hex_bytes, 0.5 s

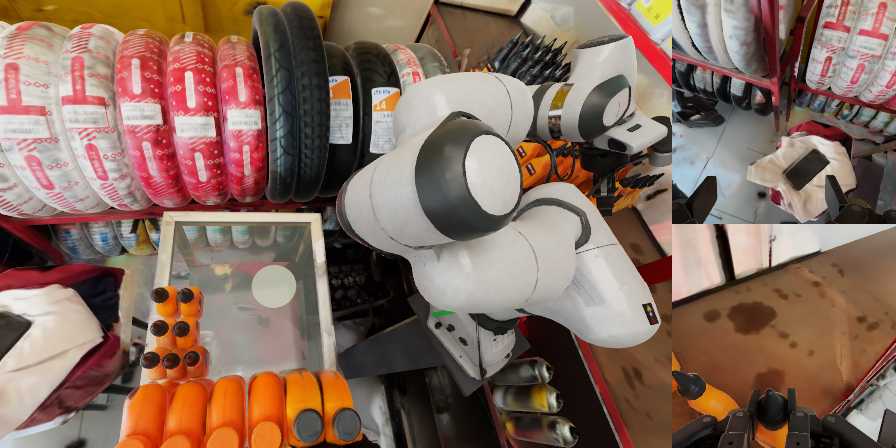R 706 435 360, 62 67 -42, -51 -6 -86, 25. L -615 307 1, -20 89 42, 88 -3 48, 90. Camera 876, 20 86 48, 97 -23 0

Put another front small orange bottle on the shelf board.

8F983B9CE70B7F78F7FF9800800800800800800000
